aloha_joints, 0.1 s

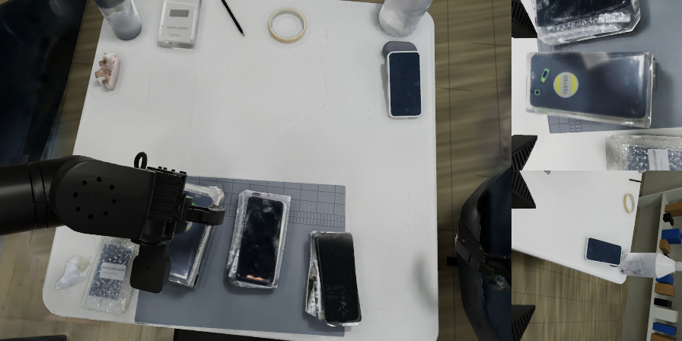R joints 28 -11 -33 -155 -5 68 42, 377 -339 144, 78 22 -59, 28 -96 2, 108. L joints 43 125 34 -133 -23 -19 -55, 342 205 132, 26 -4 -97, 13 99 0, 108. Camera 197 59 914, 27 3 -96, 9 -100 0
[0.752, 2.184, 0.594, -2.329, -0.404, -0.327, -0.966, 1.00, 0.485, -0.199, -0.582, -2.707, -0.084, 1.181, 0.740, 1.00]

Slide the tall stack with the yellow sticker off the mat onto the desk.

[0.770, 2.191, 0.594, -2.326, -0.414, -0.314, -0.957, 1.00, 0.485, -0.199, -0.582, -2.707, -0.084, 1.181, 0.740, 1.00]
